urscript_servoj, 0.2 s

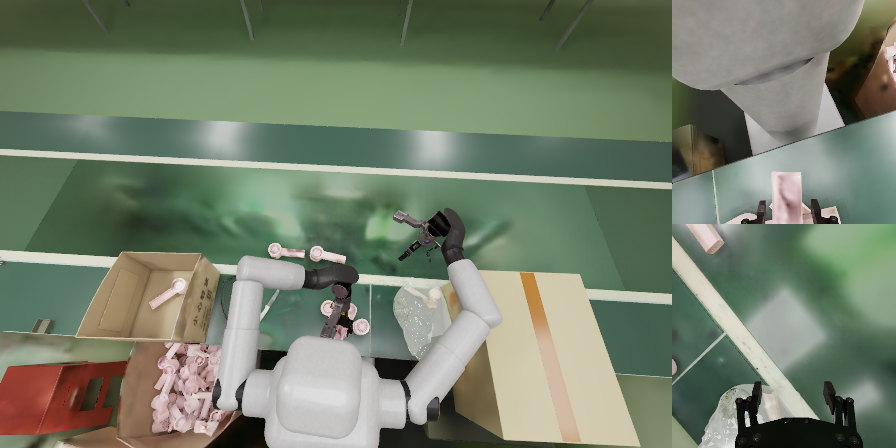R joints 90 43 -105 -55 38 48 73, 505 -305 136, -7 28 -96, 73 -64 -24, 71. L joints -93 3 123 -89 -20 -36 -60, 190 -40 76, -51 2 -86, 27 95 -15, 52. Camera 72 -28 1256, 44 2 -90, 5 -100 0
servoj([1.5656, 0.7507, -1.8276, -0.9546, 0.6717, 0.8316, 1.2798]) # right
rq_move(0) # right
servoj([-1.6273, 0.0514, 2.1427, -1.5469, -0.3488, -0.6233, -1.0397]) # left
rq_move(66) # left

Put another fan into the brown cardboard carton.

servoj([-1.6154, 0.0474, 2.1473, -1.5491, -0.3376, -0.6163, -1.0302]) # left
rq_move(80) # left
